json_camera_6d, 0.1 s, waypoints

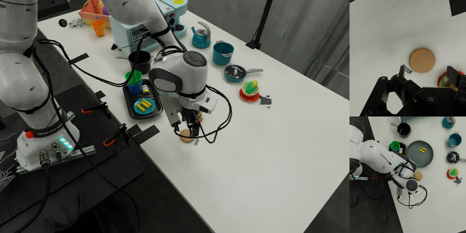R 54 49 895, -1 62 78, -32 -74 59, 82. Camera 791, 0 -62 -78
{"arm": {"position": [0.054, 0.049, 0.895], "rotation": [-0.946, 0.250, -0.206, -0.323, -0.744, 0.585], "gripper": 0.082}}

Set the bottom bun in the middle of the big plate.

{"arm": {"position": [0.055, 0.067, 0.919], "rotation": [-0.945, 0.251, -0.208, -0.326, -0.743, 0.585], "gripper": 0.082}}
